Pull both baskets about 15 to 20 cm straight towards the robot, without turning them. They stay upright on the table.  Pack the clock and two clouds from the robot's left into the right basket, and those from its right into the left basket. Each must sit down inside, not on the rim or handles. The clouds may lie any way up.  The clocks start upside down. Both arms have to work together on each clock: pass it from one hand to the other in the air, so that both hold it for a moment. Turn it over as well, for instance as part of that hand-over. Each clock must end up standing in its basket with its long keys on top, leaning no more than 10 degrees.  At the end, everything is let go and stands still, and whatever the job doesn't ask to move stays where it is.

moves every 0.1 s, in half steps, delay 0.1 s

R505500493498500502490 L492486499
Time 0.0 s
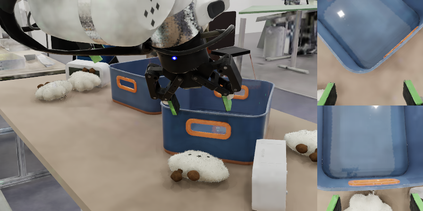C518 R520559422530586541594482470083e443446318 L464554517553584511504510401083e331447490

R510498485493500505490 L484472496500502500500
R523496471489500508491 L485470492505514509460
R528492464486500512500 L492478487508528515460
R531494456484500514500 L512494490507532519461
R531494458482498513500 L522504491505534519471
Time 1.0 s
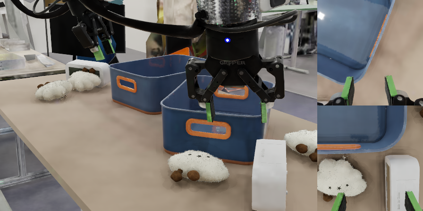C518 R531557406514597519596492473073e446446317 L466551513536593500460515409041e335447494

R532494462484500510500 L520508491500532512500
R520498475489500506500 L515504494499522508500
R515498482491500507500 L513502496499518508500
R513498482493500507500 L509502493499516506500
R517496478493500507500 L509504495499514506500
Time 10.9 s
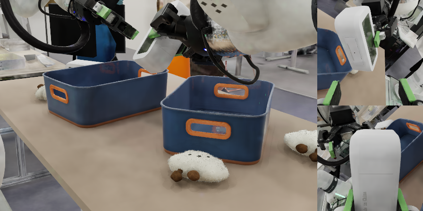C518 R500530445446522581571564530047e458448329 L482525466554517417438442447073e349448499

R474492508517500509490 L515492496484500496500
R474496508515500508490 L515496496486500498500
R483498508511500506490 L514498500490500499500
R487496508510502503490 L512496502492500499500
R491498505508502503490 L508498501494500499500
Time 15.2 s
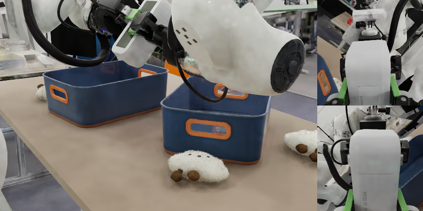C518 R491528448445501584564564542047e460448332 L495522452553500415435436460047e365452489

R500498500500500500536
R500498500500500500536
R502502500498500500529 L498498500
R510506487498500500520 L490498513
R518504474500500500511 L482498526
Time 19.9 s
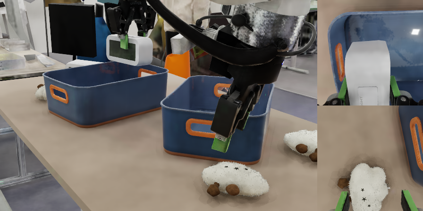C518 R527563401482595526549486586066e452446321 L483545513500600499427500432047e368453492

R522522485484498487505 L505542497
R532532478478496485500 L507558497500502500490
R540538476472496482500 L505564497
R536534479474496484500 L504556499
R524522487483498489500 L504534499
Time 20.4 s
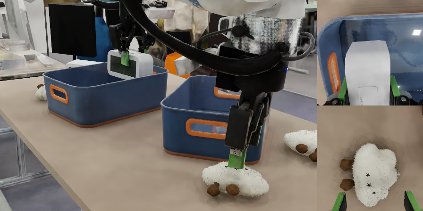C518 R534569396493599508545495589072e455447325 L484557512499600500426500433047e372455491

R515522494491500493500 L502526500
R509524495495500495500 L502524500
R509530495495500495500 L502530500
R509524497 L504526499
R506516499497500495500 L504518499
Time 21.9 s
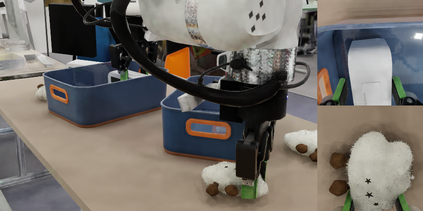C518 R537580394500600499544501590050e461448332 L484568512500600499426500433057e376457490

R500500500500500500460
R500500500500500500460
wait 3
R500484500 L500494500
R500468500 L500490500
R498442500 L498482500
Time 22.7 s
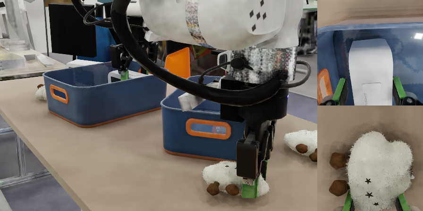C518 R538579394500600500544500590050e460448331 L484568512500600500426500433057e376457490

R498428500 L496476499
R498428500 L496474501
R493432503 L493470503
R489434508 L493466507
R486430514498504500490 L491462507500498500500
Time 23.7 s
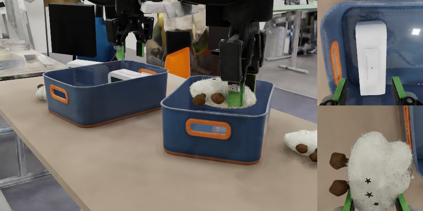C518 R532547402500600500547500588050e449446321 L482553516500600499428499431057e369453492

R458482552498510500490 L476478523500496500500
R459492557500510500490 L472478526500494500500
R459498557500510500490 L474480526
R459502555500510502490 L474484524502496500500
R457506554498510500490 L472488524500496500500
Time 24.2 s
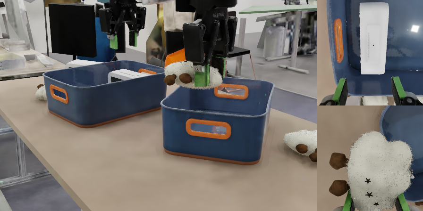C518 R521543416500600500554500584049e448446324 L477547522500600499431500428057e363451494

R457506556500512500490 L472488528500494500500
R459506557500512500490 L469490530500494502500
R461506557500514500490 L470492528502494502500
R459506557498516500490 L472492526
R459506557500518500490 L472494526500496500500
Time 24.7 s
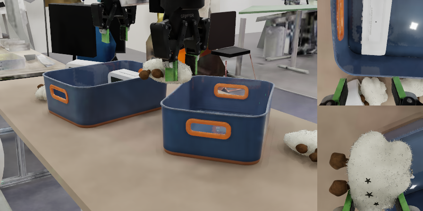C518 R509545432500600500564500577049e451447331 L470544530500600500435499424057e358450497

R459504555500520500490 L472494528500494500500
R461504555500522500490 L469496530500494500526
R459506559498522500490 L472496528500496500526
R459506557498524500490 L470496528500496500523
R461506557498526500490 L472498528502494500514
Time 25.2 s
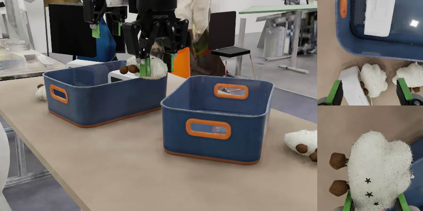C518 R498547446499600500578500563049e453449339 L463543537500600499438499421073e353449498

R461504555500526500490 L472496526502494500505
R461506555498526500490 L472496528500496500500
R459506555498526500490 L472498528500496500500
R461506555498528500490 L470498528500494500500
R461504555500530498490 L472496526
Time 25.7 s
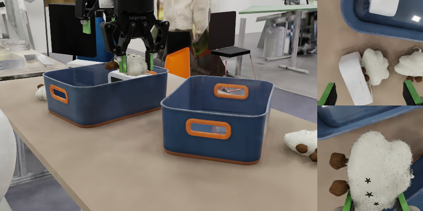C518 R487549461499600500591501542049e456452349 L457542545500600500442500418083e349448500

R461504555498530498490 L472496528500496500500
R459504555498530500490 L470498528500494500500
R461506555498530500490 L470498528
R465504555500530500490 L472496528502494500500
R461504555498532500490 L472496528
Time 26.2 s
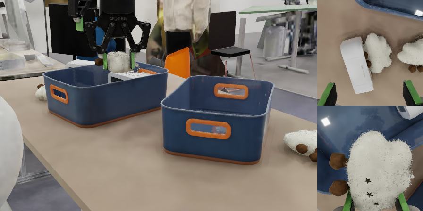C518 R477550475499600500599501515049e457458360 L450541552500600500446500416083e345448501

R461504555498534500490 L472498526500494500500
R461504557498534498490 L470498526
R461504555500532498490 L470498528500494500500
R466502550498530500490 L474498522
R481502534498520500490 L482498513
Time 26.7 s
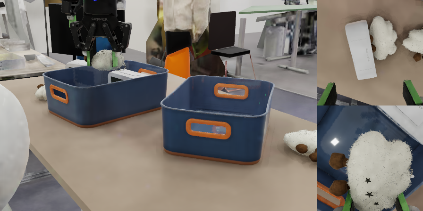C518 R466552489499600500599501485049e457465371 L444540559501600500451500413083e341448502

R486500526498516500490 L486498510500498500500
R484500524500518498490 L486500510
R482500524500516498490 L486500510
R487502520500512500490 L489500506500498502500
R492500515500510500490 L491500505
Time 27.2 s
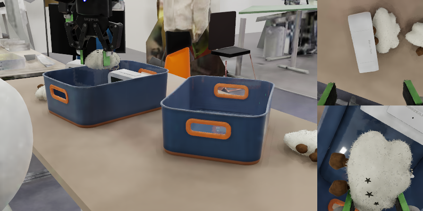C518 R461553496500600500596500471049e455471377 L441540562501600500452500412083e340447502

R495498509500506500490 L493500505
R493500507498506500490 L493500505
R495500509498508500490 L493500505
R494498513500508500490 L493500505
R492500513500508500490 L493498505
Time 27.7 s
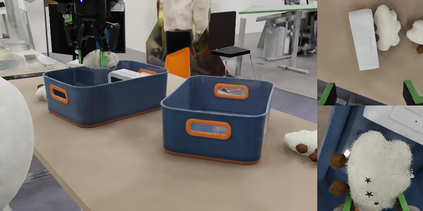C518 R459553499499600500593501464049e455474380 L440540564500600500453500412083e340447502

R495498505 L495498503
L496500501
L496500499
L496500499
hold
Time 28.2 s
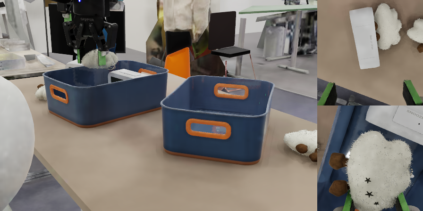C518 R458553501500600500592500462049e454476382 L439539564500600500453500412083e340447503

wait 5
R498508500500504500490
R498516502498508500490
R495538503498514502490
R497554506498520502490
R497562506500516502490
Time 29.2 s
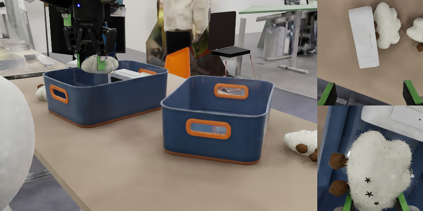C518 R458558500499600498589500454049e454477383 L439539564500600500453500412083e339447503

R497554504500510500490
R497532504
R499528504500504500490
R499526504
R500530502
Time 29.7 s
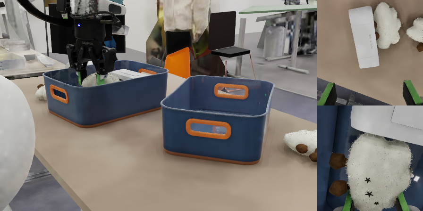C518 R457568501498600498585500448049e454480385 L439539564500600500453500412083e339447503

R500524502
R500516502
R500516502
R500518502
R500518502
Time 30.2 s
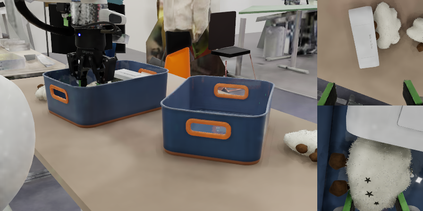C518 R457574501498600497585500447049e454481386 L439539564500600500453500412083e339447503

R500516502
R500508502500502500514
R500504502500502500511
R500500502500500500511
R500502502500500500505
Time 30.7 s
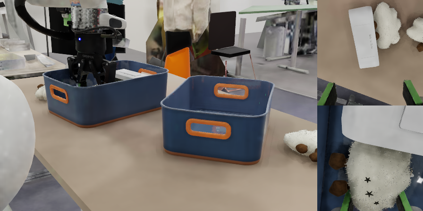C518 R457576501498600497584500446057e454482386 L439539564500600500453500412083e339447503

hold
hold
hold
hold
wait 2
R500486500 L497504495500494498489
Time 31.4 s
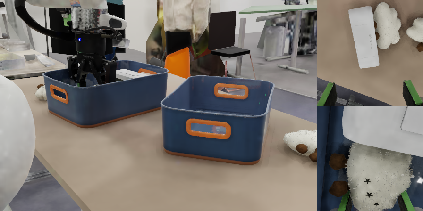C518 R457576501498600497584500446059e454482386 L439539564500600500453500412083e339447503

R500472500 L494506489500490498489
R505446497 L489510482500486500491
R507430493500498500500 L487512478500482500500
R509440493 L489510480500484500500
R515448484500498500500 L485512478502482498500
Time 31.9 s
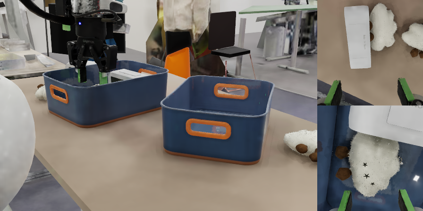C518 R458567501498600498585500447059e454479385 L437541561500600499462500407071e336447502

R524452475500496498500 L482516473502474500500
R519462479 L489514478500482500500
R523468471500496498500 L491514480500482500500
R527480468 L489514478500474500500
R543474454500494498500 L487520466500470498500
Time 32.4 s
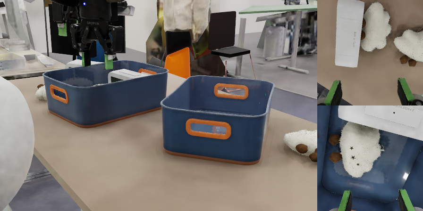C518 R463555495499600497586499450059e455473379 L433545554500600500483500402071e331447501

R544474450500492498500 L486520470502470498500
R540492449500494498500 L488518474502470500500
R542500452502494498500 L492520473500470500500
R546500450502492498482 L496518475500470498500
R542500450500492498482 L496520475500470498500
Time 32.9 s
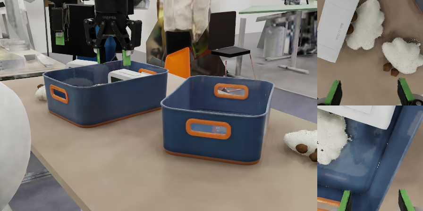C518 R475551483501600498589498455058e457464368 L431550547500600500511500401071e326448499

R542506452500494498484 L498518475500470500500
R542508452501494496495 L502520474500470500500
R544506448503492496500 L503520478500470500500
R542504448501492496500 L505522481500470500500
R544506448500494498500 L507520481500470500500
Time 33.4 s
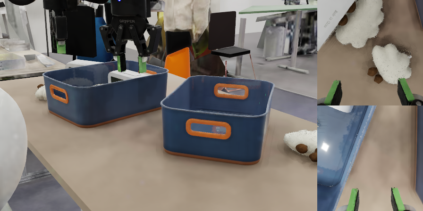C518 R486551471503600498592496461041e457457359 L430555540500600500538500407071e326448497

R544508450500494498500 L511520481500470498500
R544506452503492496500 L511520481500470498500
R537504455503492496500 L510520485500472500500
R525502469 L509514493500484500500
R520504475 L511510496500488500500
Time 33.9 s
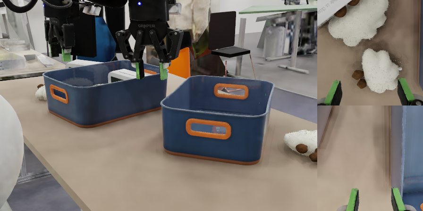C518 R497552459505600498594495466042e457453351 L432559536500600501560500420071e328447496

R519504479500496498500 L509508497498486500500
R522504475 L507508495498488500500
R517502480 L509508495500490500500
R512502486500498498500 L507504497500492500500
R510502487 L506506499
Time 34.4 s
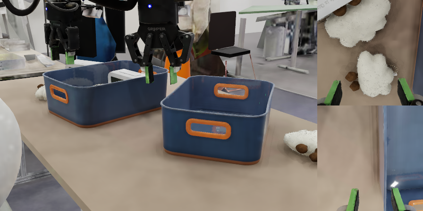C518 R501553454506600498594494468042e457452348 L433561535500600500568500426071e330447496

R510502487500496498500 L504504501500496500500
R510502487 L504504501
R510502487 L504504499500496500500
R510502487 L504504499
R505500493 L504504501
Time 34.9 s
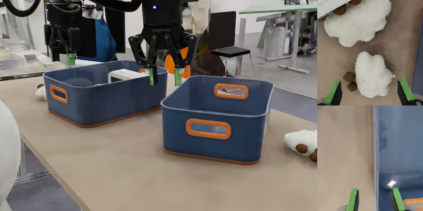C518 R504553451506600498595494469042e457451346 L434562534500600501570500429071e331447496

L504502501
hold
hold
hold
hold
hold
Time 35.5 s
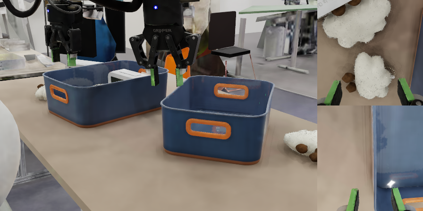C518 R504553450506600499595494470042e457451346 L434562534500600501570500429071e331447496

hold
hold
R502506500 L502512502500496500500
R502510498498498500500 L502524502500494500500
R502524498 L502546502
R502530500 L502552500500496498500
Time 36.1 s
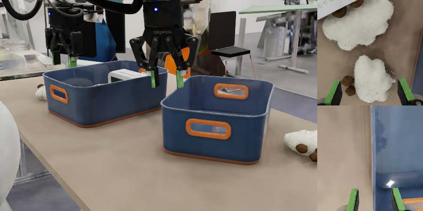C518 R504554450507600498595493470042e457451346 L434564535500600500572500430071e333447496

R502524500 L502538502
R504516501 L502528502
R502512500 L500524500
R502516500 L500530500
R502516502 L500526500
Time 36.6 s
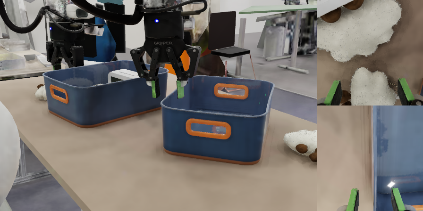C518 R505560450507600498595493471042e458452348 L435575535500600501573500432071e339447497

R502510502 L500514500
R502508500 L500512500
R502508500 L500514500
R502508500 L500518498
R502508502 L500516498
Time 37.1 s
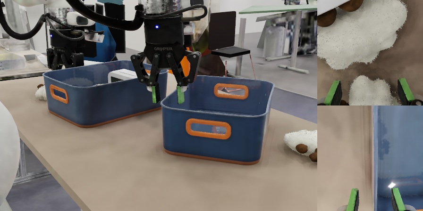C518 R505562450507600498595493471042e458452348 L435579535501600501573500432071e342447498

R502504502 L500508498
R502502502500500498460 L500502500498500500460
R502502500500500498460 L500500500498500500460
R500502500500500500460 L500500500500500500460
R500500500500500500471 L500500498500500500460
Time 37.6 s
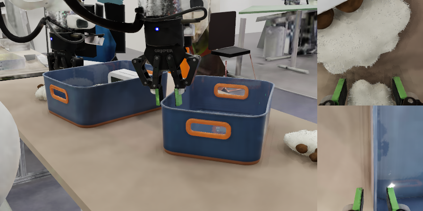C518 R505563450507600498595492471025e458453349 L435581535501600500573499432054e344447498

R500500502500500500481 L500500498500500500460
R500500500500500500490 L498500500500500500460
L498500500500500500460
L500500500500500500460
hold
